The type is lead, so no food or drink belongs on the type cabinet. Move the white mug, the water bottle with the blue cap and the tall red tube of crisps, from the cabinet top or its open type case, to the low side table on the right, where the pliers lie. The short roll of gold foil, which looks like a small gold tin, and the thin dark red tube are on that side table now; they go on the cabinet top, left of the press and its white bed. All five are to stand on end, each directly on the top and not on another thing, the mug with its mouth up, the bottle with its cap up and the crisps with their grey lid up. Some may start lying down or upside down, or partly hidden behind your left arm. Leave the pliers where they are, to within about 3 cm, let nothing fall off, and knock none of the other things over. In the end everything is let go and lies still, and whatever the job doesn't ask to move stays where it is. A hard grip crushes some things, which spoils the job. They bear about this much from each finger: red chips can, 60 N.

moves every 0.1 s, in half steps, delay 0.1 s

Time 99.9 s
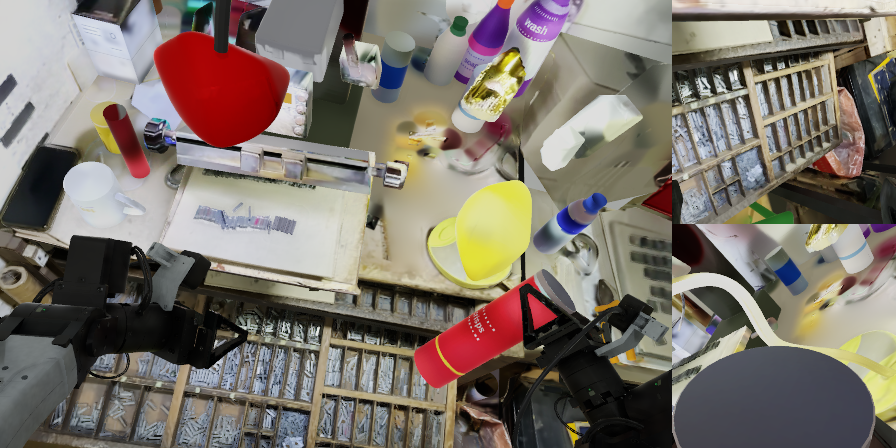C559 R589633307476519595581559509064 L482661298567569526573442465097

R589460534505530481500 L457488523498486512500
R606450541506534477500 L450484527496484513500
R589470532503528483500 L462486525500488510500
R591482533501528484500 L464490524498488511500
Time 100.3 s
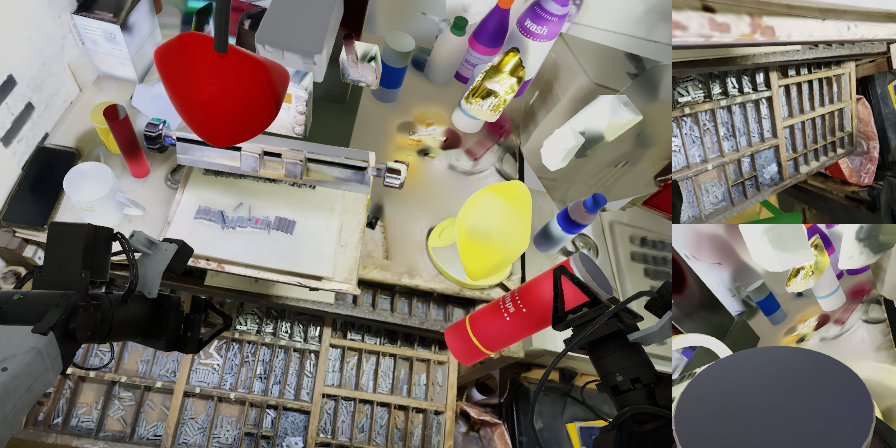C559 R598626311487516598586550503064 L475658301560574530580446472097

R596484539499530482500 L461492523494488511500
R611476546500534478500 L454490528494484511500
R591480535501528482500 L463498522495488507500
R593488535501528482500 L465500520493488507500
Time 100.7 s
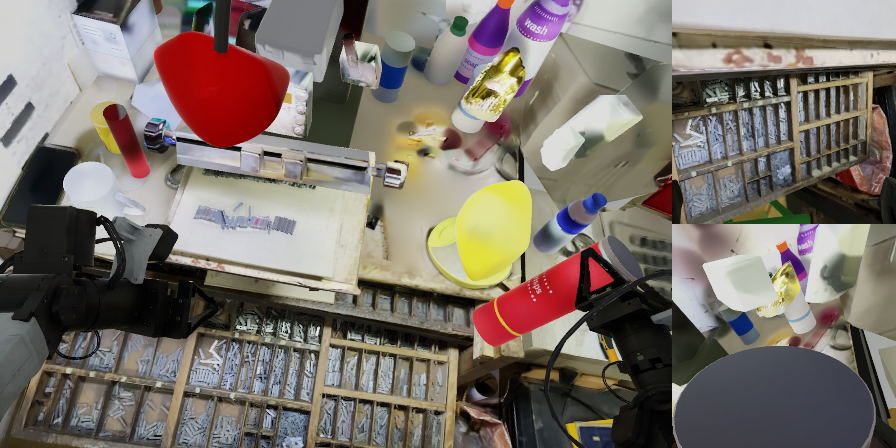C559 R608622317497516599590543496064 L470656304553578533585451478097

R598496540501528482500 L461500523491486508500
R612498550501530480500 L456494530491484510500
R591498535499526484500 L466498524493488507500
R591500535501524482500 L466500524491488508500
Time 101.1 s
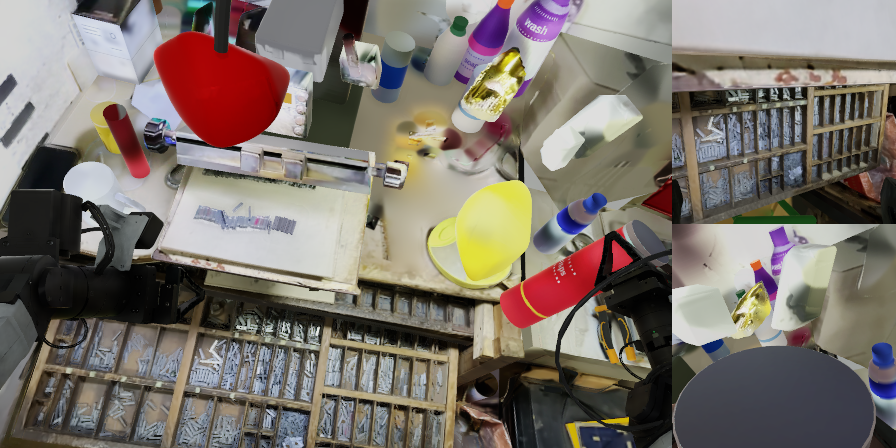C559 R618622323507515599593535488064 L465654307547581534588455484097

R596502542501524480500 L462500527489486508500
R610510550500526478500 L455496534490482510500
R589510536501524484500 L464500526493486507500
R589512534501522482500 L460500529493486509500
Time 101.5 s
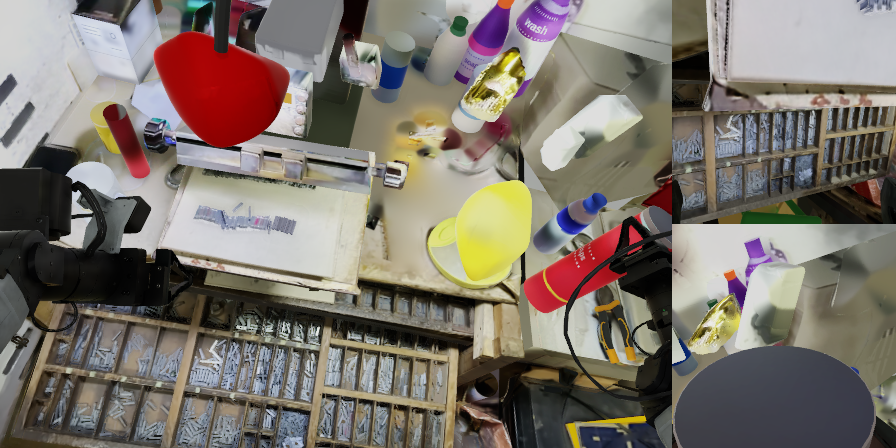C559 R628623329514514598595527482064 L460652311541585534591460490097

R594510541503522479500 L455498532490484510500
R606514549504524477500 L446494542490480512500
R587518532501522484500 L457500532491484510500
R585526532501522484500 L449498537490480512500
